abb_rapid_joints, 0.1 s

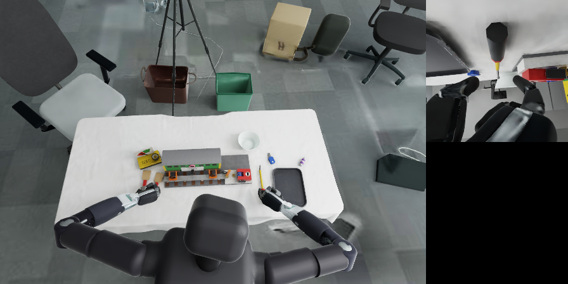R joints -37 -81 65 -100 97 12 -15, 342 -261 51, 83 16 -53, -12 99 10, 47, tips 17 7 127, 21 82 148, 6 39 86, -11 34 83, -29 33 81. L joints -26 67 -57 -100 -118 5 11, 315 280 51, 80 -11 -59, -13 -99 0, 28, tips -35 9 128, -33 69 144, -11 34 85, 6 36 82, 22 39 80. Camera -10 -12 1197, 46 2 -89, 7 -100 2
T_ROB_R: MoveAbsJ [-37.3,-80.8,65.4,-100.2,97.4,11.5,-15.3], vmax, fine, tool0;
T_ROB_R: g_MoveTo 47.3;
T_ROB_R: Set_thumb [17.2,7.1,126.8];
T_ROB_R: Set_index [21.3,82.3,147.6];
T_ROB_R: Set_middle [5.8,38.5,86.4];
T_ROB_R: Set_ring [-11.3,34.4,82.8];
T_ROB_R: Set_little [-28.5,32.6,80.7];
T_ROB_L: MoveAbsJ [-25.6,66.9,-57.0,-99.8,-118.1,5.2,11.3], vmax, fine, tool0;
T_ROB_L: g_MoveTo 28.1;
T_ROB_L: Set_thumb [-34.7,9.0,128.5];
T_ROB_L: Set_index [-33.4,69.2,144.5];
T_ROB_L: Set_middle [-11.5,34.3,84.6];
T_ROB_L: Set_ring [6.1,36.2,82.4];
T_ROB_L: Set_little [22.0,38.5,79.6];

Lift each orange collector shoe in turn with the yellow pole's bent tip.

T_ROB_R: MoveAbsJ [-36.7,-81.6,66.6,-102.5,101.5,13.6,-11.5], vmax, fine, tool0;
T_ROB_R: g_MoveTo 46.2;
T_ROB_R: Set_thumb [17.2,7.0,126.8];
T_ROB_R: Set_index [21.3,82.4,147.6];
T_ROB_L: g_MoveTo 36.0;
T_ROB_L: Set_thumb [-34.7,9.2,128.5];
T_ROB_L: Set_index [-33.3,69.1,144.5];
T_ROB_L: Set_ring [6.1,36.2,82.3];
